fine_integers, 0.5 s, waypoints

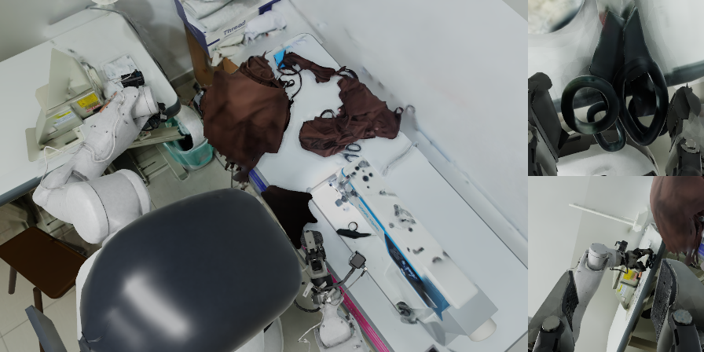R 339 12 182, 36 92 16, 30 5 -95, 58. L 183 678 24, 12 41 -90, 96 -29 -1, 80. Camera 128 -78 1167, 20 28 -94, 82 -58 0
33869,1241,18217,-14246,793,-5295,5812,18328,67753,2385,-22758,-16786,-5085,8035

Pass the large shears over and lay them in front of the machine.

33871,1247,18232,-14243,802,-5295,5854,18369,67473,3665,-22846,-16877,-4998,6300
